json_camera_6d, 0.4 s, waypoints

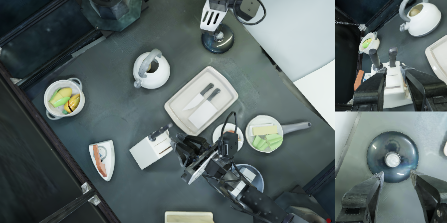R 160 -267 732, 29 24 93, -39 92 -11, 39. L 24 74 614, -71 -59 38, 65 -36 67, 19. Camera 766, 0 -13 -99
{"right": {"position": [0.160, -0.267, 0.732], "rotation": [0.876, 0.326, -0.355, -0.387, 0.915, -0.115], "gripper": 0.039}, "left": {"position": [0.024, 0.074, 0.614], "rotation": [0.261, -0.723, -0.639, 0.649, -0.359, 0.671], "gripper": 0.019}}

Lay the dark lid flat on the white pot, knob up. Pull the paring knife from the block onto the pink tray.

{"right": {"position": [0.174, -0.261, 0.769], "rotation": [0.878, 0.321, -0.356, -0.382, 0.917, -0.116], "gripper": 0.038}, "left": {"position": [-0.006, 0.052, 0.633], "rotation": [0.272, -0.718, -0.641, 0.655, -0.350, 0.670], "gripper": 0.018}}
